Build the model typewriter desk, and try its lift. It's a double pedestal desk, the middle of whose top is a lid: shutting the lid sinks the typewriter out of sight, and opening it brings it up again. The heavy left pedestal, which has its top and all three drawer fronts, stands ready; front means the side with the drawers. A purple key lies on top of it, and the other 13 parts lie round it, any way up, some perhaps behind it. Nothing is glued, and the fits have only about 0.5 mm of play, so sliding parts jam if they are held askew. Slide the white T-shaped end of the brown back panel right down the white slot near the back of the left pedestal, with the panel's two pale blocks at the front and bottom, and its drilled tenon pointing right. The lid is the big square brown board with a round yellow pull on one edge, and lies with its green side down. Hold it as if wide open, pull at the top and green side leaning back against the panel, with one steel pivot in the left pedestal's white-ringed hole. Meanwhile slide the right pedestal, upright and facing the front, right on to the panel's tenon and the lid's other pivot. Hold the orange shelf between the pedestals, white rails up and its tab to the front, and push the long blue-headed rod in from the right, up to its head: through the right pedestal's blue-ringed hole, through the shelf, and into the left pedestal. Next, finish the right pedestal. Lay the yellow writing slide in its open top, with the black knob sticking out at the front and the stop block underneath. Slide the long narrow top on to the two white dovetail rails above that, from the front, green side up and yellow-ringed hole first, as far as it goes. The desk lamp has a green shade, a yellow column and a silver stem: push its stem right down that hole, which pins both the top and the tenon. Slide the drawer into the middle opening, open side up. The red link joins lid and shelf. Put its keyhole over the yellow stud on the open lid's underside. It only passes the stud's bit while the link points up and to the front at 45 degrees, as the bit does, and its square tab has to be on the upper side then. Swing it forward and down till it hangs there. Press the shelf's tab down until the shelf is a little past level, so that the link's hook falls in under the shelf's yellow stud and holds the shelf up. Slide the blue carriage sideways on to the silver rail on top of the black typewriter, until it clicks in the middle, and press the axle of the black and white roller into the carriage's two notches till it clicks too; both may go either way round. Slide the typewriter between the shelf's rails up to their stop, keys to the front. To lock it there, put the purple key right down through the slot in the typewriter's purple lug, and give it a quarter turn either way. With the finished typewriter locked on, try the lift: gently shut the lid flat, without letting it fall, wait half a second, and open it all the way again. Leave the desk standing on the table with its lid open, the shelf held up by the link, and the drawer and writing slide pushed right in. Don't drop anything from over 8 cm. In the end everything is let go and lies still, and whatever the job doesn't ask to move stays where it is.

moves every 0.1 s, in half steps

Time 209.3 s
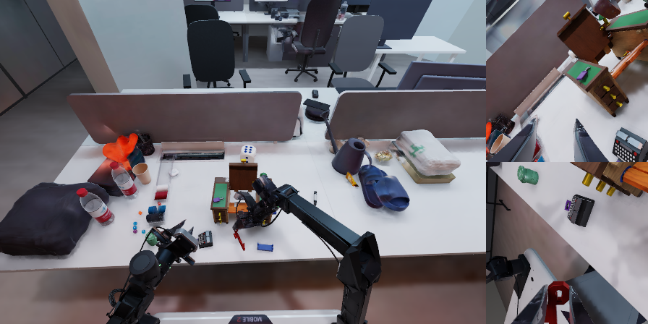C547 R500680336430569481560571538019 L462665332537515592566565463035

R498458514468528518490 L560482494519530507500
R498460514468526518490 L566480495521532507500
R498460514466524517490 L568478495523532507500
R498458514466524519490 L568476495525532507500
